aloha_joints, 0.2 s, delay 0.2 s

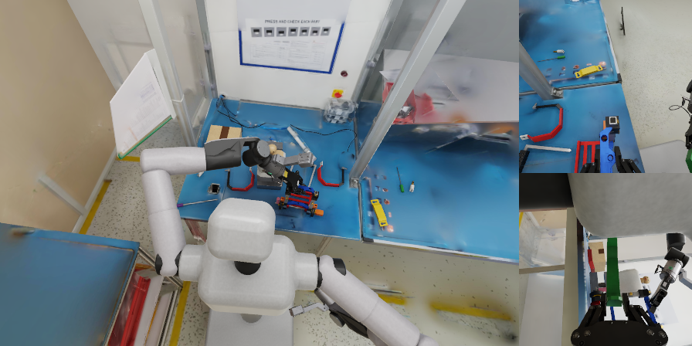R joints -84 53 -2 -116 -81 -1 -68, 109 -157 51, 70 71 13, -5 -14 99, 23. L joints -110 20 102 -98 -86 32 -28, 339 -175 200, -8 -70 -71, -99 15 -3, 22. Camera -199 -34 1173, 52 3 -85, 7 -100 1
[-1.913, 0.347, 1.784, -1.712, -1.508, 0.566, -0.497, 0.31, -1.458, 0.929, -0.040, -2.017, -1.411, -0.021, -1.186, 0.33]

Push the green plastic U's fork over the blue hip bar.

[-1.913, 0.347, 1.784, -1.712, -1.508, 0.566, -0.497, 0.00, -1.354, 0.841, 0.269, -2.047, -1.311, -0.378, -0.947, 0.00]
